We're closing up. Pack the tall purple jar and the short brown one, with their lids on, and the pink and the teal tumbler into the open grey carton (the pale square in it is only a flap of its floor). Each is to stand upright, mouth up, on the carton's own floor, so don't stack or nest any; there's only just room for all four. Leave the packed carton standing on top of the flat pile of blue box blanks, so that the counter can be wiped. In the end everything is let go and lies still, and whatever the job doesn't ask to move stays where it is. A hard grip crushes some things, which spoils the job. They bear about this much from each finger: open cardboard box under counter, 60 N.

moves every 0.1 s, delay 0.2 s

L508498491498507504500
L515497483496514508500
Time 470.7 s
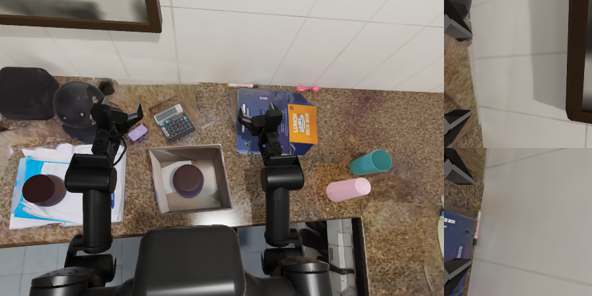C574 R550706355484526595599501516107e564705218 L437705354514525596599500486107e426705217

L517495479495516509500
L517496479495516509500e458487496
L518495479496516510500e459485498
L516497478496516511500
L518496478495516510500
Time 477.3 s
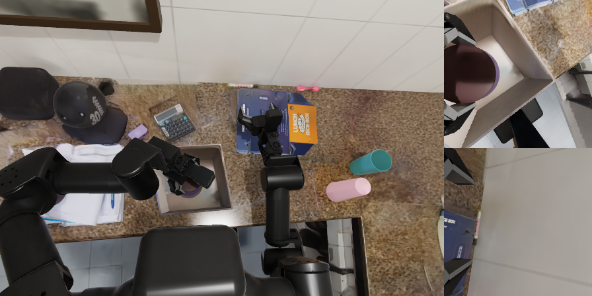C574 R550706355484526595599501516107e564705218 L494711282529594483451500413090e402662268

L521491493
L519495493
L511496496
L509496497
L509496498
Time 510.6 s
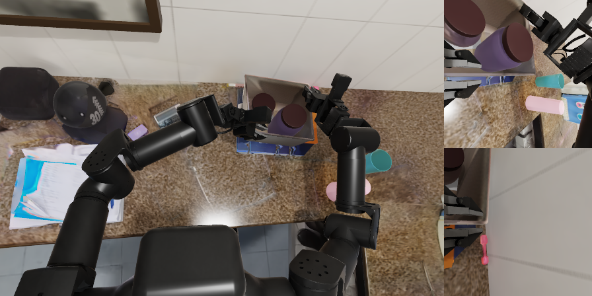C574 R605706370494557582599514497021e605676242 L559706323577563497487511401021e447664277

R501503499 L497506499
R501502499 L498504499
L499503500
L499502500
hold
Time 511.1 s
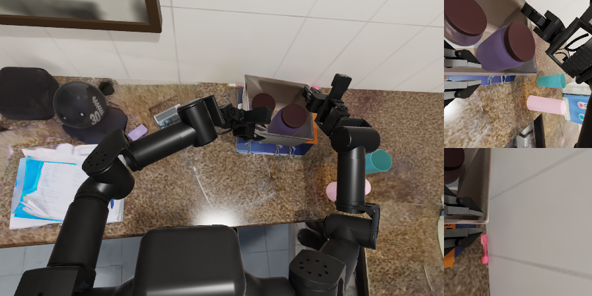C574 R605707370495557582599514497021e605675242 L558707323577564496487510401022e446664277

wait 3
R500486500 L495489500
R500471500 L490478500
R508460500501498499500 L486472501
R515463496500497499500 L483473500500499499500
R526477491498495497510 L480478496500498499500
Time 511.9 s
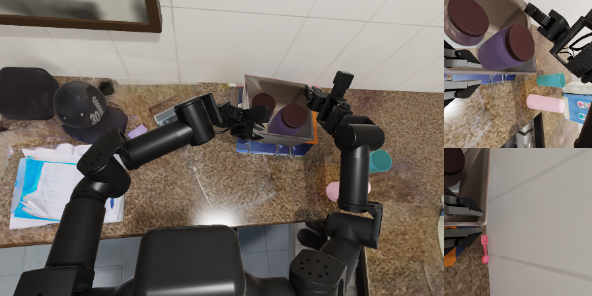C574 R605702369494559581599513497021e606673243 L556703323576565496487509401022e443663278

R531489488496492496510 L478482494500497500500
R536498486494492495513 L476488490499496500508e471496499
R535499486495493496508 L476491489499496499508e470498496
R535499486495493496511 L473495489500496500509
R535500486495493495507 L474495488500496500505
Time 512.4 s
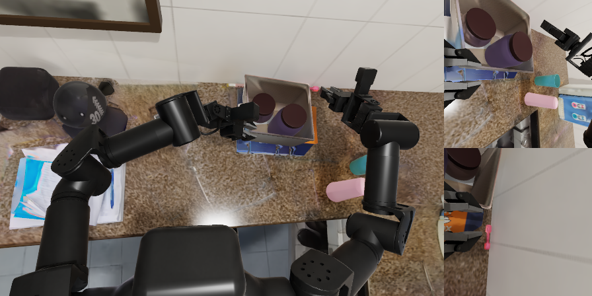C574 R617695362487564575599509509034e614661241 L545695319577564499492507401026e431661278

R535499486495493495510 L474497486499496499507
R534499484495492496507 L474496486499496499505
R533499483495492496511 L474497487498496500507
R532499482495492496508 L475496487498496499505
R530499480495492496511 L475496487499496499507
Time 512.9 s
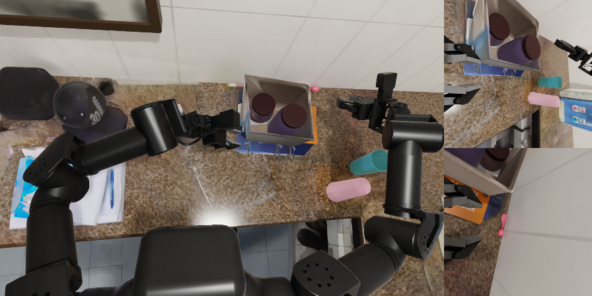C574 R634696353481573566597504524049e620651239 L531693313576564503499506400037e417663274

R530499479495492495508 L474497487499495500505
R529499477495492495511 L474497487499495500507
R527500476494492496508 L474497487499496499500
R526500474494492496511 L474497487499496499506
R524500473495492496508 L474497487499496500500
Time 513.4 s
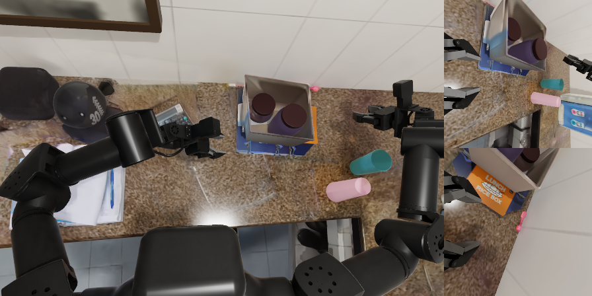C574 R648697341477581555592500539066e622645237 L518692307576564508507504400047e405665267

R523500471495492496511 L474497486499496500507
R521501469494493496508 L474497487499495499505
R520502468494493496511 L474497487499495499507e481504478
R519502467495492496507 L473498487498495500505e481503477
R518502466494492496511 L485499492
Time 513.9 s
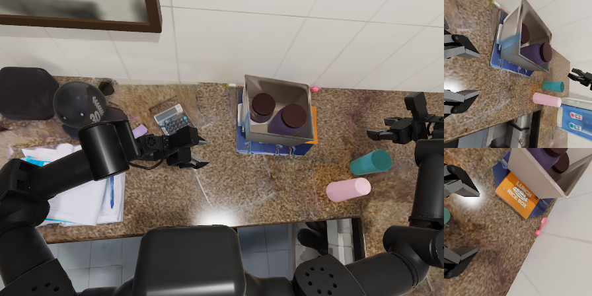C574 R659697326475587542585499552082e624642234 L505690300576564512515502401056e394666258

R517502465494492496508 L495499499
R510502480497496497505
R510502481497497498507
R508502480496494498506
R511501478496495497500
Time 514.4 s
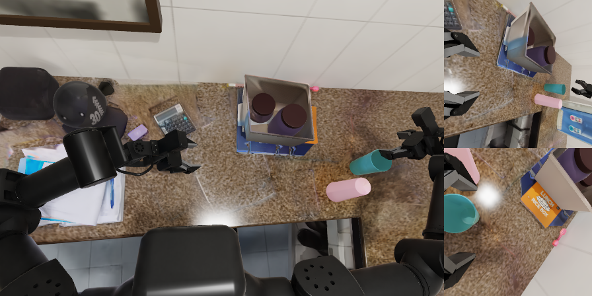C574 R666698311476592532577498563096e626638227 L499690298575564514518500402060e389667254

R506501488498498498500
R505500490498498499506
R504500490498497499506
R505500489498497499505
R504501490
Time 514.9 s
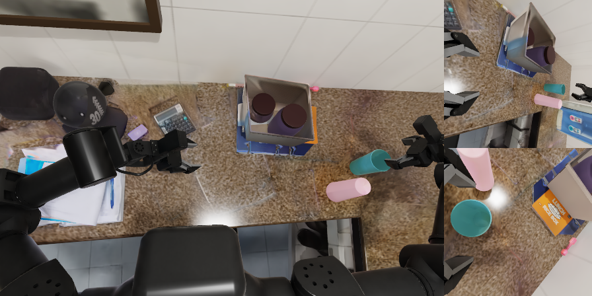C574 R669698304477594526574499568103e627636225 L499690298575564514518500402060e389667254

R504501492499498499500
R504500492
R504500492498499499500
R504500492498498499500
R501500497
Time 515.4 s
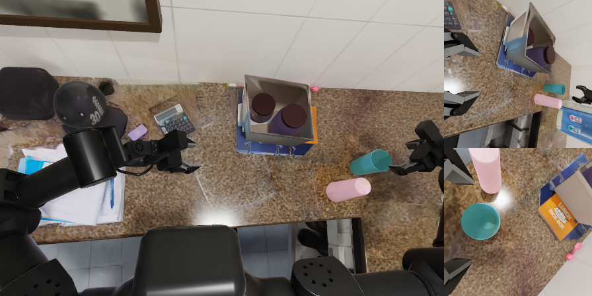C574 R671698299479595523571499570106e627635223 L499690298575564514518500402060e389667254

hold
hold
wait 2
R499513501
R499525503
R497530503
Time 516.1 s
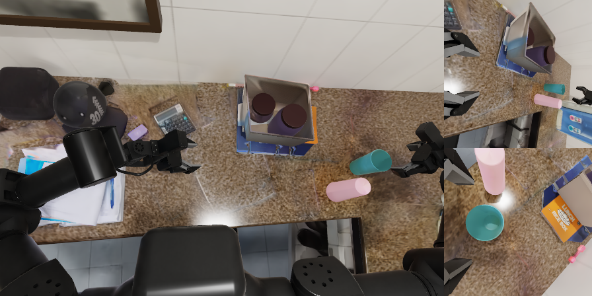C574 R672699298478595522570499571106e627635224 L499690298575564514518500402060e389667254

R496525503
R496519503
R498511502
R498509502
R498509502
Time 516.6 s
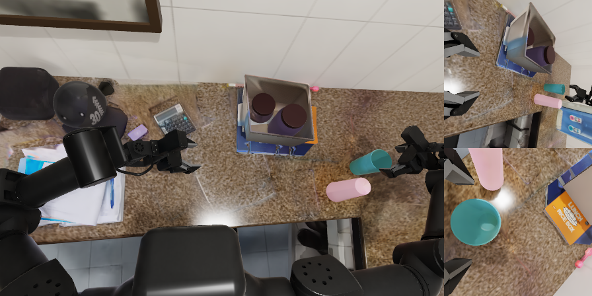C574 R670710300478595522570500571106e626640226 L499690298576564514518500402060e389667254

R498510502
R498509501
R498508502
R498507502
R498507502
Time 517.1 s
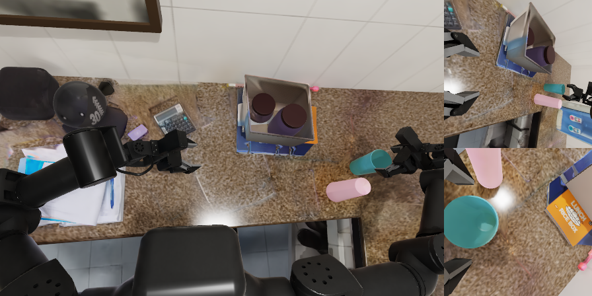C574 R669715301478595522570500571106e625643228 L499690298576564514518500402060e389667254

R499505502
R499503501500500500460
R500501501500500500460
R500500501500500500466
R499500501500500500483
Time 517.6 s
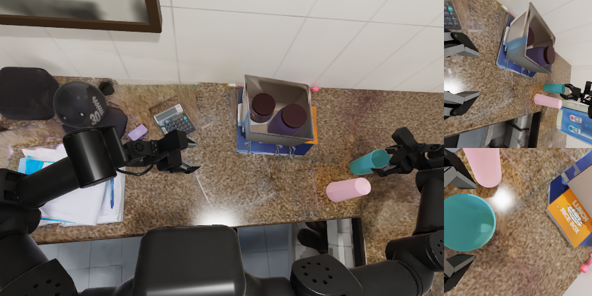C574 R669717301478595521570500571082e625644229 L499690298576564514518500402060e389667254

R499500501500500500482
R499499501500500500482
R500500500
hold
hold
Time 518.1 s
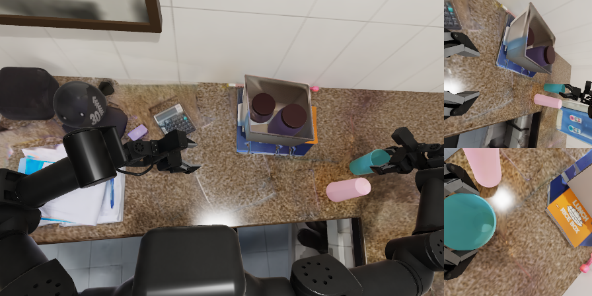C574 R669717302478595521570500571082e625644229 L499690298576564514518500402060e389667254

hold
R500485500
R499471500
R496464502501499500490
R490465504501497500490
R485467505501496500490
R484467506501496500490
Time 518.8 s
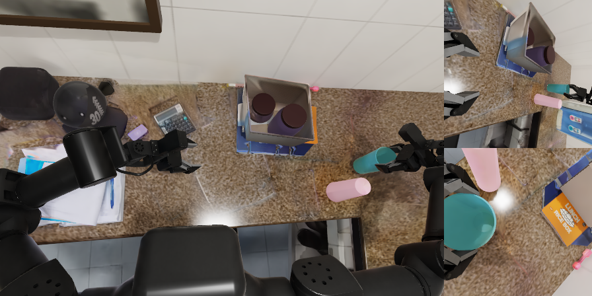C574 R667707302478595521569501572082e627638225 L499690298576564514518500402060e389667254

R483468506501496500490
R483468506501496500490
R483467506501496500490
R483467506501495500490
R483467506501495500490
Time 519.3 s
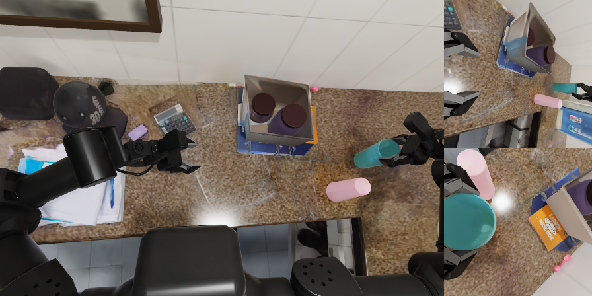C574 R659692304476595519564501577082e628631221 L499690298576564514518500402060e389667254

R483467506501496499490
R483467507501496499490
R483467507501496500490
R479469508502495501490
R477471508502494500490
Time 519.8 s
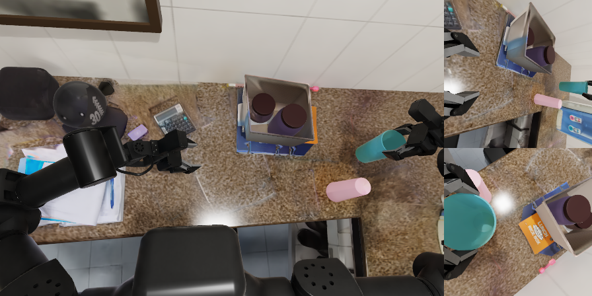C574 R650677306475595517558501581082e628629221 L499690298576564514518500402060e389667254

R475474508501492500490
R472476509501491501490
R469481511501490501490
R468484511502489500490
R466489510502488500490
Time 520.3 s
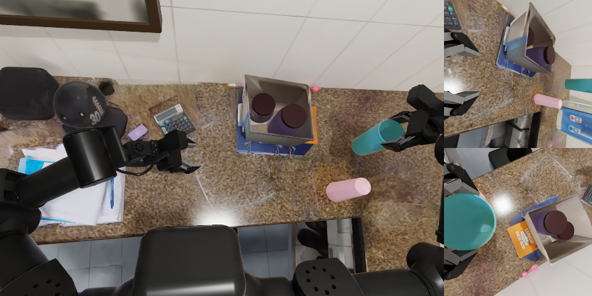C574 R637664311473595513545501589082e627631225 L499690298576564514518500402060e389667254

R467491509501488500490
R466495509500487500490
R466496510501487500490
R466496509501487500490
R465497509500486500490
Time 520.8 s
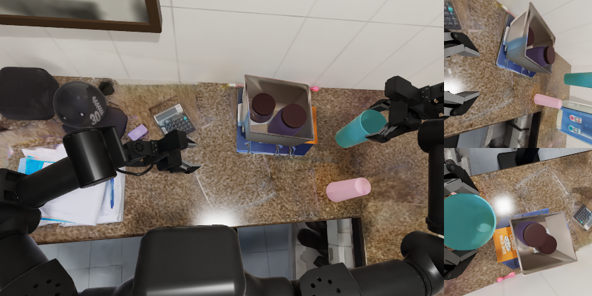C574 R622662315471595508527500596082e626632231 L499690298576564514518500402060e389667254

R466497509500486500490
R466497509501487500490
R466497509501487500490
R465499508500487500490
R466499509500487500490
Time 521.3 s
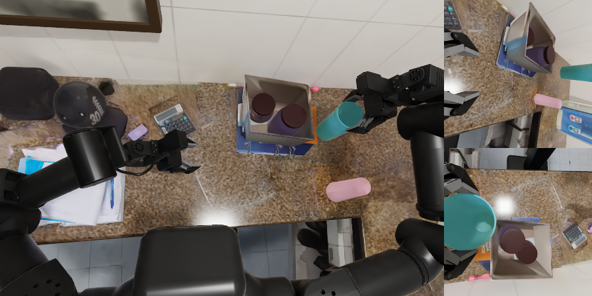C574 R605661321469595501504500600082e623631238 L499690298576564514518500402060e389667254

R466498509500486500490
R467499509500486500490
R467500508500486500490
R467502508500485500490
R467503509500484500490
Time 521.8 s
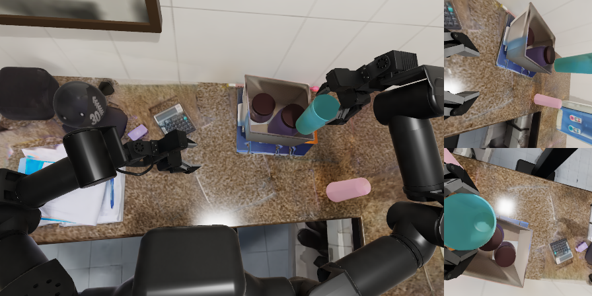C574 R588662326470595493479500598082e618630248 L499690298576564514518500402060e389667254

R467504509500483500490
R467504508500483500490
R481502505500490500490
R484502505500491500490
R482503505500490500490e486491513
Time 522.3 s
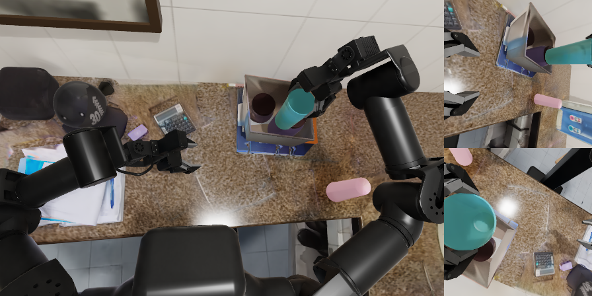C574 R572664330473595485452500588082e610628259 L499690298576564514518500402060e389667254

R479504505500489500490e485491514
R490501504500494499490
R492500503500495500490
R491501503500494500490
R490502503500494500490e491491507
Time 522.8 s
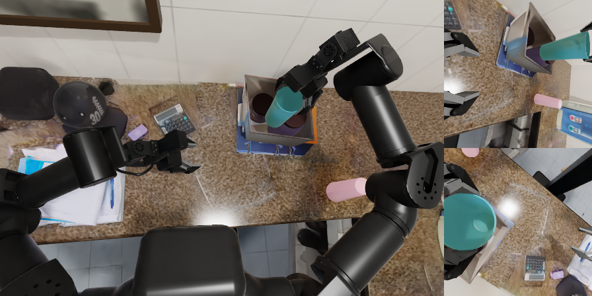C574 R565666332475595481440500580082e605625265 L499690298576564514518500402060e389667254

R491502502500495500490e492488505
R495500502501497499490
R494500502500497500490
R493501502500496500490
R493502502500496500490e491491505
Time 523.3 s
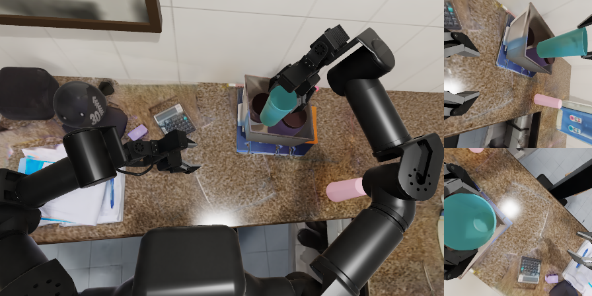C574 R561667334477595479433500574082e601623268 L499690298576564514518500402060e389667254

R496501501e495491503
R501498501
R500498501
hold
hold
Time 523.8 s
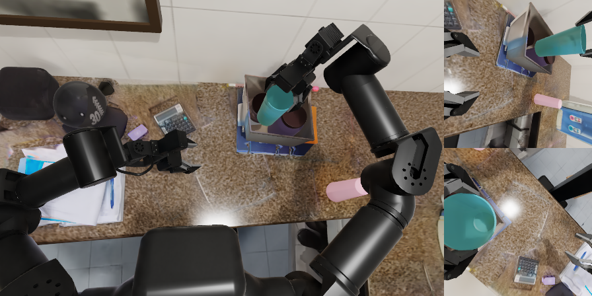C574 R559667334478595478430500572082e599621269 L499690298576564514518500402060e389667254

R500510501501500498490
R500521501501500497490
R500532500
R500537499
R500538498e498508502
R501538498e497507502
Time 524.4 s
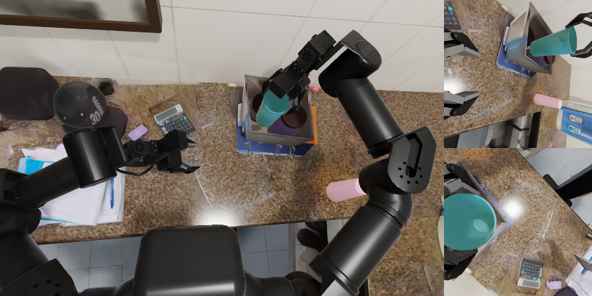C574 R558676335480596480430501572082e599623270 L499690298576564514518500402060e389667254

R502537499
R501536499
R500523498
R500520499
R500521501
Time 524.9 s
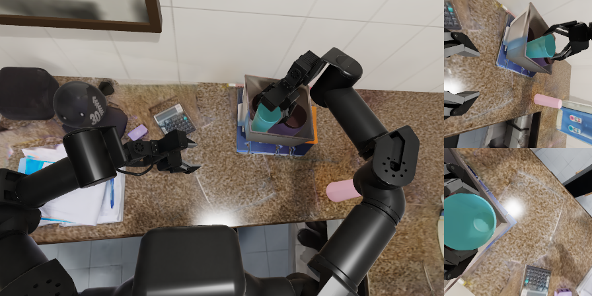C574 R559694335480596479430501572082e598628271 L499690298576564514518500402060e389667254

R500522499
R500515499
R500512499
R500512499
R500511499
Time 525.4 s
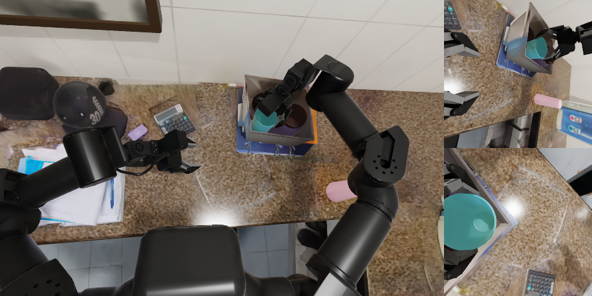C574 R559702335480596479430501572082e597631272 L499690298576564514518500402060e389667254

R500510500
R500509500
R500509499
R500508499
R500506500
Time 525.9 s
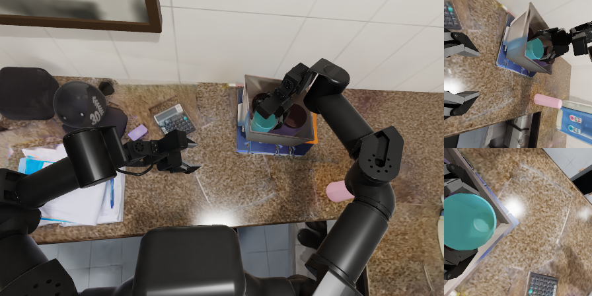C574 R559707335480596479430501572082e596634272 L499690298576564514518500402060e389667254

R500504500500500500514
R499502500500500500513
R500501499500500500511
hold
hold
